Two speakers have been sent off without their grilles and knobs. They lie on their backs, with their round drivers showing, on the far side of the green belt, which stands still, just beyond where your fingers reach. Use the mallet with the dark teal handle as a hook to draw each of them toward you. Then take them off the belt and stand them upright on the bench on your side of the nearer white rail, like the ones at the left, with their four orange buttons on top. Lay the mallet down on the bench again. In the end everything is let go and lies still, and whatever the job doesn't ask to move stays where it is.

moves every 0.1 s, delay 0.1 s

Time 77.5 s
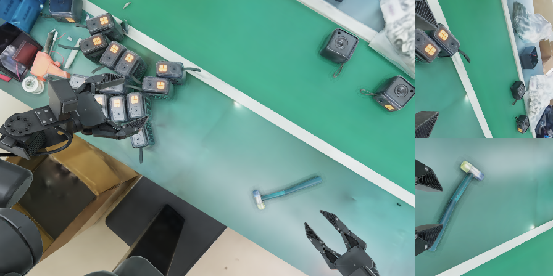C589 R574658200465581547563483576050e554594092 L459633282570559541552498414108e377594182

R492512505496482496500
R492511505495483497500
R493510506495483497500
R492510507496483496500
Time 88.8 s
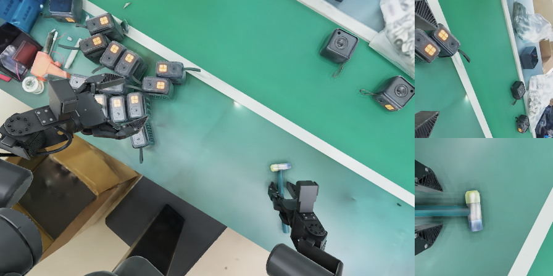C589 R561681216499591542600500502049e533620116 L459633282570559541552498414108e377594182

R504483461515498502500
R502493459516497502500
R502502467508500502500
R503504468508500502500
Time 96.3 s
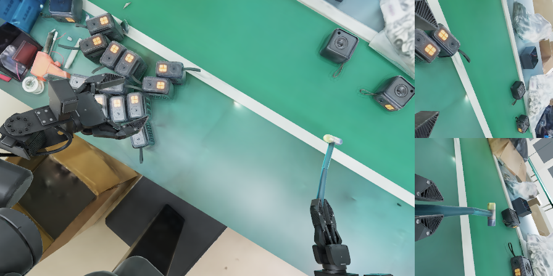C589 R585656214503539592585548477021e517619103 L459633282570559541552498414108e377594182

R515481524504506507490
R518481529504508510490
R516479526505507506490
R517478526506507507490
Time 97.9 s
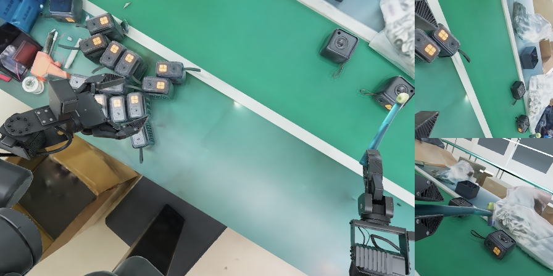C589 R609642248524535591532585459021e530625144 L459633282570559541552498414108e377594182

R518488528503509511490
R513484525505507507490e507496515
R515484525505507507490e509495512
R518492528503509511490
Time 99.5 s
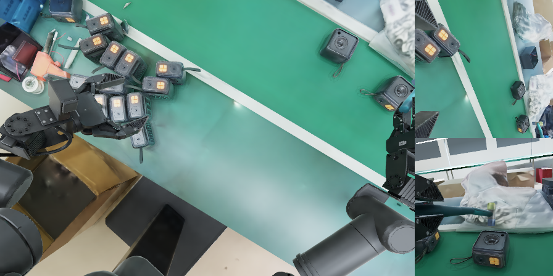C589 R631638279541541582471591469021e544613167 L459633282570559541552498414108e377594182

R507492514502503504490e512491505
R506490515502503503490e513490504
R507490512502503501490
R505490510502502501490
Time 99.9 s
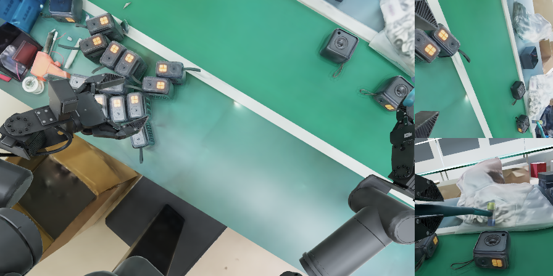C589 R634639283543543580464589472021e547610169 L459633282570559541552498414108e377594182

R505489509502502502490
R504489510503502502490e511492501
R504491510502502502490e513492499
R505492508501501500490
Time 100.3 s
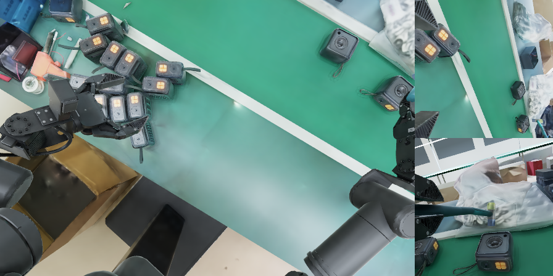C589 R635639285543544579459587474021e550607171 L459633282570559541552498414108e377594182

R503490507
R503490505
R502491504
R501490504
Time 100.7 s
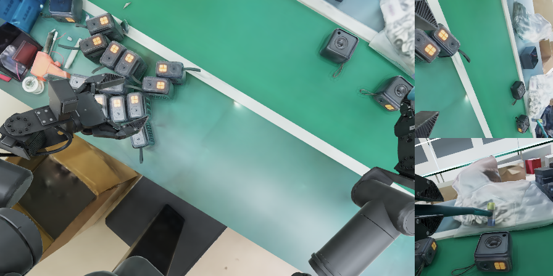C589 R636639285543544579459587474021e551606171 L459633282570559541552498414108e377594182

R501489504
R501490504
R501492503
R500495502
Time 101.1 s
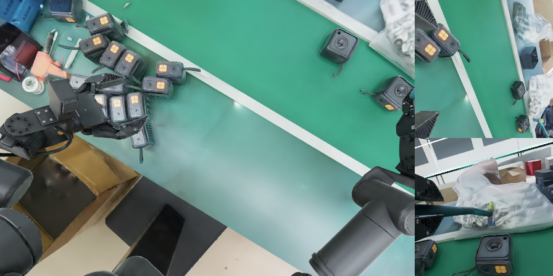C589 R636637286543543579459588475021e551606171 L459633282570559541552498414108e377594182

R500497501
hold
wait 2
R507510499498500499490
R515520497497499498490
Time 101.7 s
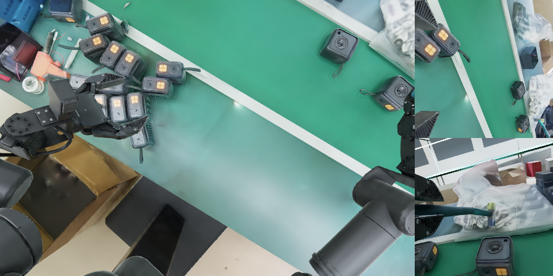C589 R637637287544542580460588475021e552605171 L459633282570559541552498414108e377594182

R512526495497499499490
R506526496
R500522499
R500519499e507495498
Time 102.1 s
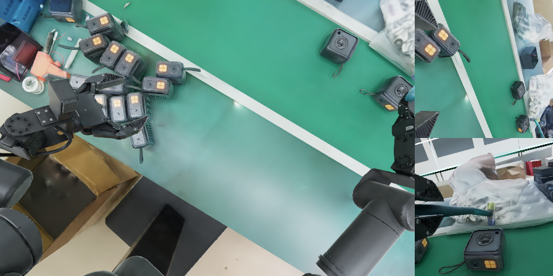C589 R639648286543543579460588474021e555603171 L459633282570559541552498414108e377594182

R496509493500498500490e506504487
R494505485498496499490
R488505475498495500490
R482506469499493500490
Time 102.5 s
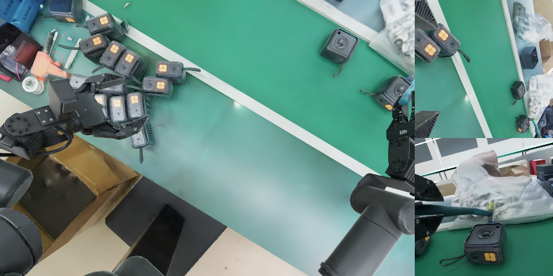C589 R636648282539543581463588472021e556605165 L459633282570559541552498414108e377594182

R483508467499493500490
R486509470498494501490e502511464
R489508475498495501490e504506470
R494508484498497499490
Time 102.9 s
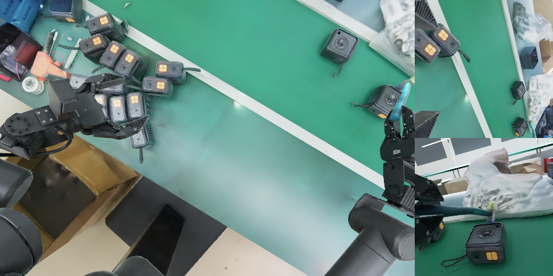C589 R630647272532542585465589469021e555611153 L459633282570559541552498414108e377594182

R493508487498497500490
R492506487498497501490
R494506486498498501490
R497505487499498500490
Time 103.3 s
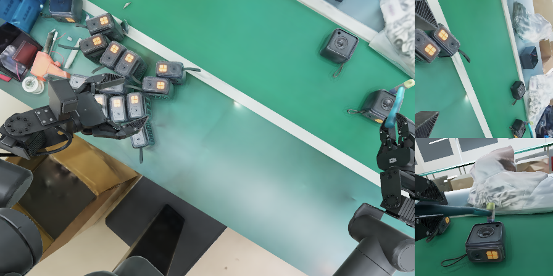C589 R627648269529542586467589467021e555612148 L459633282570559541552498414108e377594182

R497505489
R498505490499499501490
R498505491
R498505490498499500490
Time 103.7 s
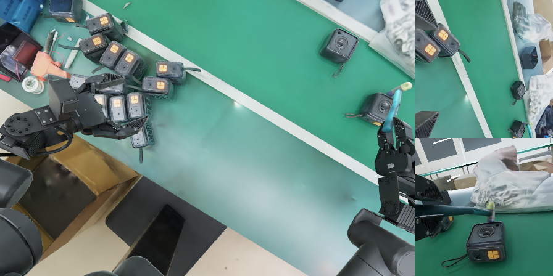C589 R625648266527542587468589467021e555613145 L459633282570559541552498414108e377594182

R498505490
R499505493
R500505495
R501505496
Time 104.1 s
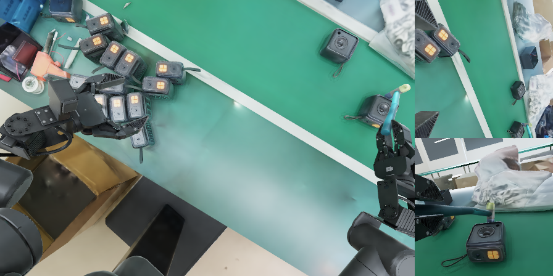C589 R625648265526542587468589466021e555613143 L459633282570559541552498414108e377594182

R501505496
R501505496
R501505496
R501504496
R501503497
R501503498
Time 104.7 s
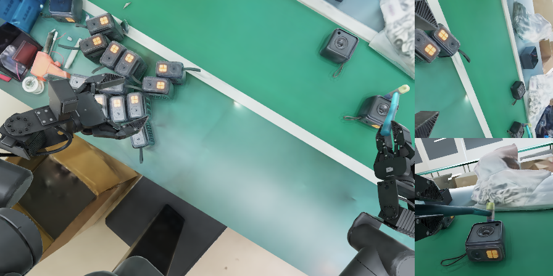C589 R625649264526543586468588466021e555613143 L459633282570559541552498414108e377594182

R500502499
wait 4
R500501485500496501490
R500502471500492501490
R504501463500492500490
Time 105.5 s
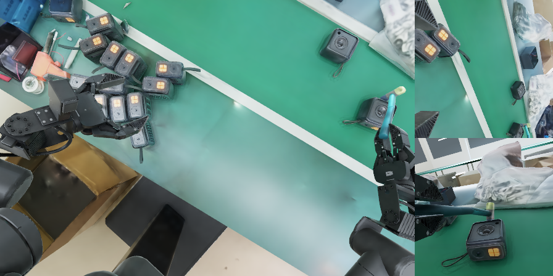C589 R624650258520544588469588463021e557612139 L459633282570559541552498414108e377594182

R504498465501492499490
R503496466501492499490
R504496466501492499490
R504496471501493499490
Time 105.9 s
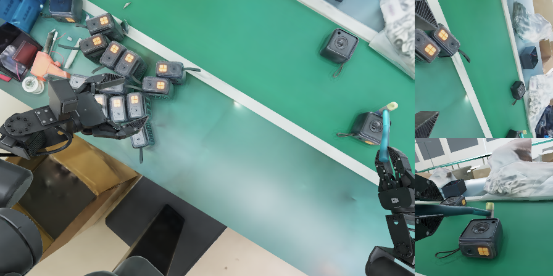C589 R624651243509544589474588459021e561608130 L459633282570559541552498414108e377594182

R504496476501494500490
R505483492502497500490
R508472505
R504456509503499499490
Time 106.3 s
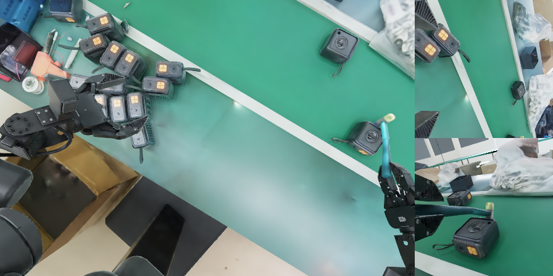C589 R625648237504546589476587457021e564604126 L459633282570559541552498414108e377594182

R502446505503499499490
R501462503503500499490e498502497
R500485503e497504502
R498496504
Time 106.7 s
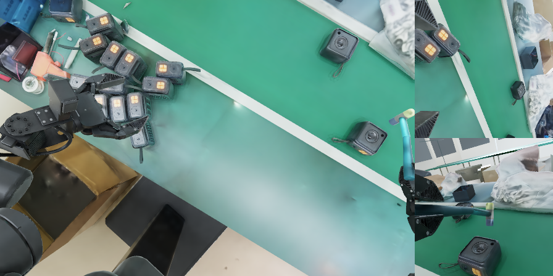C589 R626636237504545589476587457021e565603125 L459633282570559541552498414108e377594182

R499494504
R499493504
R499493504
R500494503
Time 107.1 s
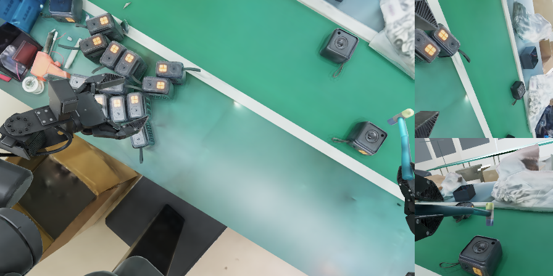C589 R626636238504544590476588458021e564604125 L459633282570559541552498414108e377594182

R500496502
R500497502
R500498501
hold
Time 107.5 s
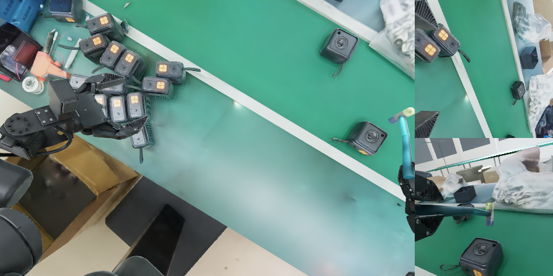C589 R626635239505543590476588459021e563605127 L459633282570559541552498414108e377594182

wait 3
R495499514500502500490
R491499528500504499490
R484501535500503500490
R483504534499503501490
R484502535499503500490
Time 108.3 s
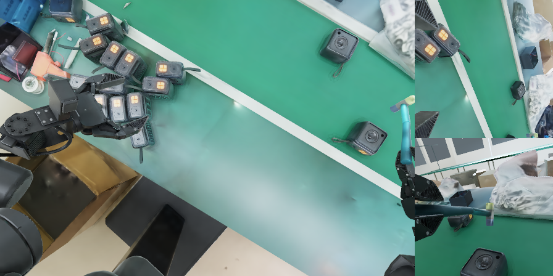C589 R622634252511543590474588461021e560609133 L459633282570559541552498414108e377594182

R484500535499503500490
R485500535499503500490
R485501535499503500490
R484501536500503500490
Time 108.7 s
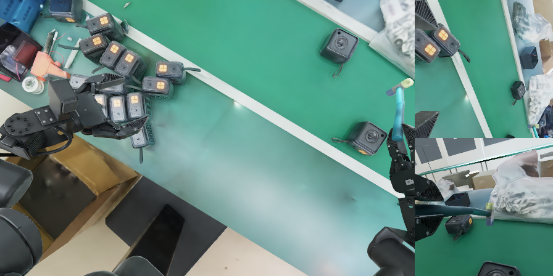C589 R617634266516543589472588462021e556612142 L459633282570559541552498414108e377594182

R484501536500503500490
R485500536500504500490
R486501535500504500490
R484502536500503500490
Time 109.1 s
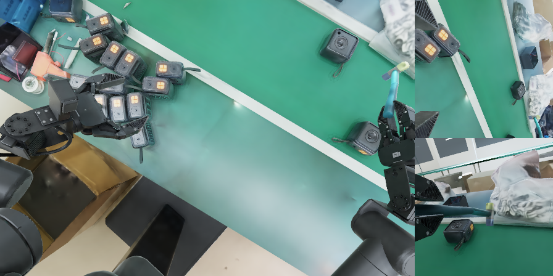C589 R613634279521543588470588464021e553613152 L459633282570559541552498414108e377594182

R485502536499503500490
R485501536499504500490
R486501536500504500490
R485502536500503500490e500488525
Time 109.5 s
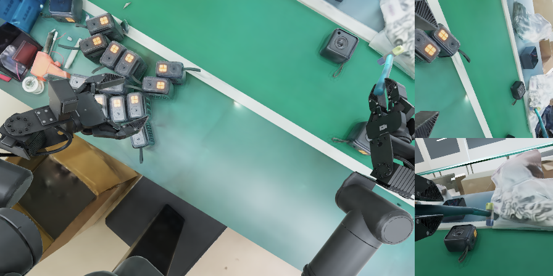C589 R609635293527543586467588466021e550611163 L459633282570559541552498414108e377594182

R486502533500503500490e504486522
R491501521
R492502517499501499490
R494503517
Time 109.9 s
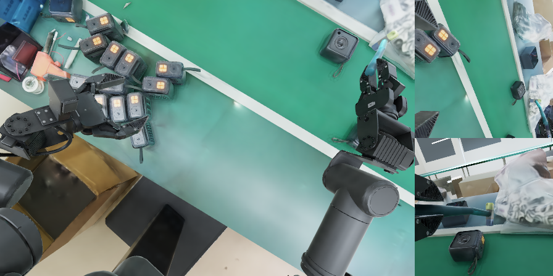C589 R606636303530543585466588467021e550608171 L459633282570559541552498414108e377594182

R492501517499501500490e503489513
R494500513499502499490e506489509
R497501510
R497502508
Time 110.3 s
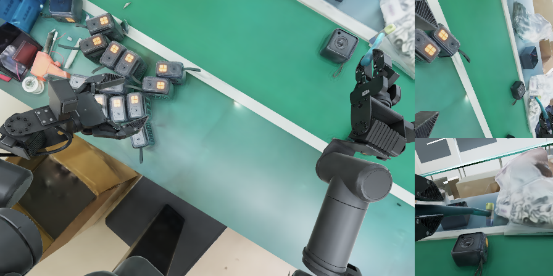C589 R603636309532543584465588468021e550604175 L459633282570559541552498414108e377594182

R497502507
R497501507500501500490
R497501506e506492504
R497501506e509490504
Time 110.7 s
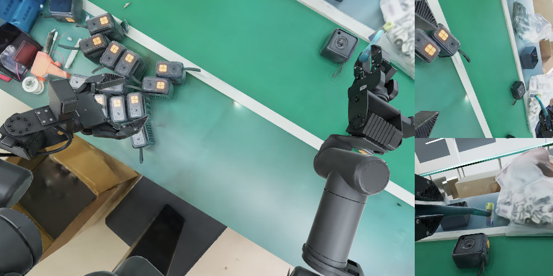C589 R602636311532543584462587469021e550603178 L459633282570559541552498414108e377594182

R500500504498500497490
R501500502
hold
R499502500
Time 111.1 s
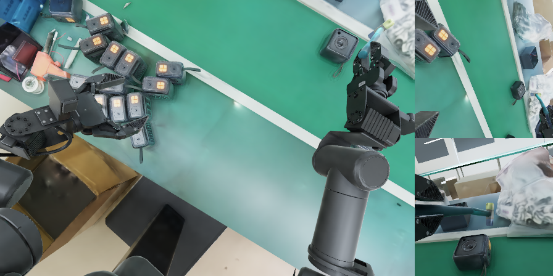C589 R602636313533544584464588468021e552601179 L459633282570559541552498414108e377594182

R499502500
R499502500
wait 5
R507511499500498500490
R513521498500497499490
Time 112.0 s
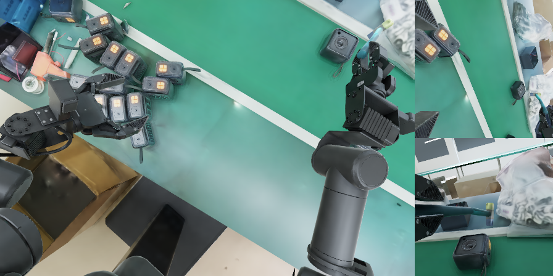C589 R602639313531544584466588467021e552600179 L459633282570559541552498414108e377594182

R513524496
R507523498
R499518501
R498514501e502494505
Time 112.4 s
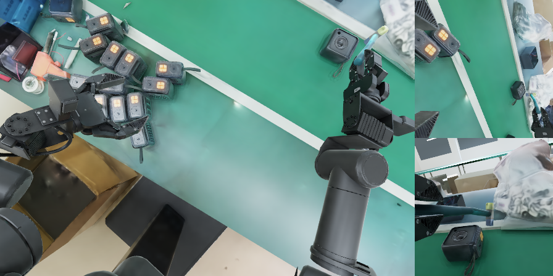C589 R604648312531544584466588467021e552599180 L459633282570559541552498414108e377594182

R493506501e503498499
R490501500
R478499502
R470502501
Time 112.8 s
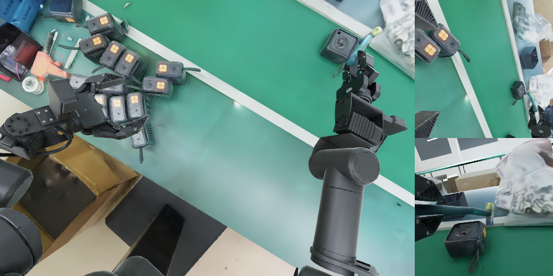C589 R601648313532543584467589467021e551600180 L459633282570559541552498414108e377594182

R467503501
R469503502499498501490
R475503502e500503496
R485502501e505499497
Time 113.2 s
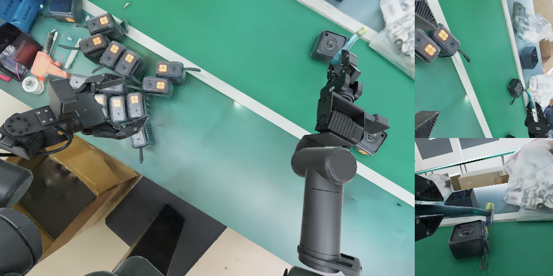C589 R589649313531545584465588466021e549603178 L459633282570559541552498414108e377594182

R490499500
R492497500
R490499501
R490502500
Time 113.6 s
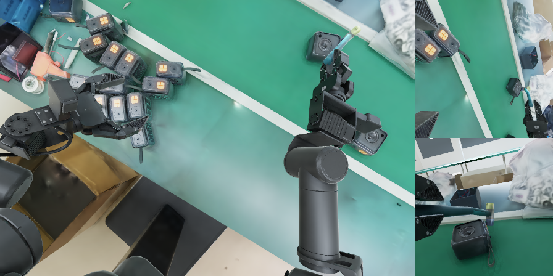C589 R586649313531544584467588466021e549603178 L459633282570559541552498414108e377594182

R490502501
R490502501e505497499
R490501500e507496499
R493498501
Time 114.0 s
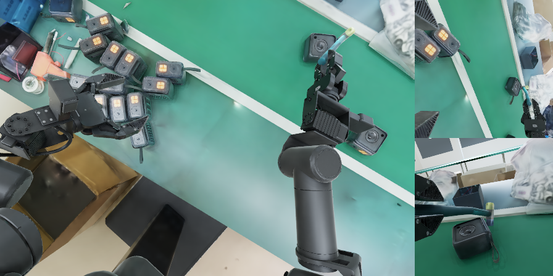C589 R582650314531545584466587465021e550603178 L459633282570559541552498414108e377594182

R496497501
R498498501
hold
hold
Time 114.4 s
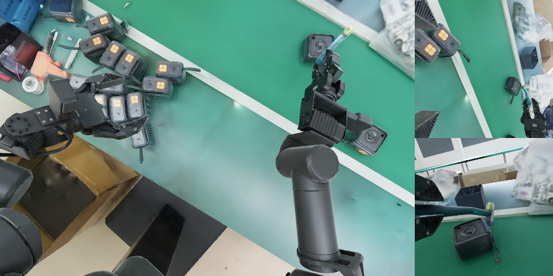C589 R582649314531545584466588466021e550603177 L459633282570559541552498414108e377594182

hold
R485499495501498500490
R471499490501496500490
R463502488500495501490
R464504486499496501490
